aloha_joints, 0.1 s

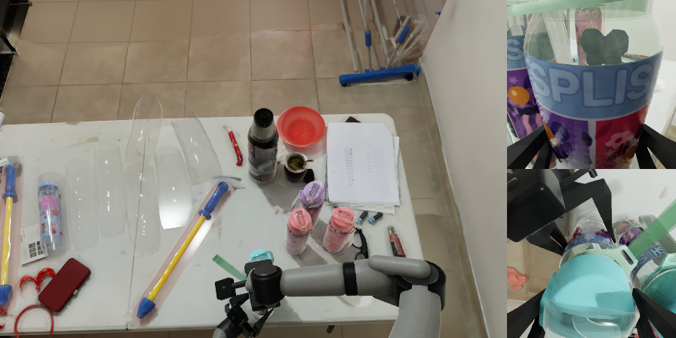R joints -64 24 -85 -120 14 76 -40, 302 22 208, 1 1 -100, 98 18 1, 66. L joints 11 50 -50 -99 10 -37 1, 302 20 92, 65 -76 -7, -76 -65 0, 64. Camera 20 31 1354, 48 1 -88, 0 -100 -1
[0.191, 0.879, -0.868, -1.731, 0.171, -0.653, 0.010, 0.72, -1.109, 0.413, -1.482, -2.092, 0.251, 1.318, -0.704, 0.73]

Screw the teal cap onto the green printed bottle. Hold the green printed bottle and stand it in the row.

[0.190, 0.876, -0.868, -1.727, 0.176, -0.653, 0.013, 0.33, -1.112, 0.413, -1.484, -2.091, 0.253, 1.316, -0.703, 0.33]
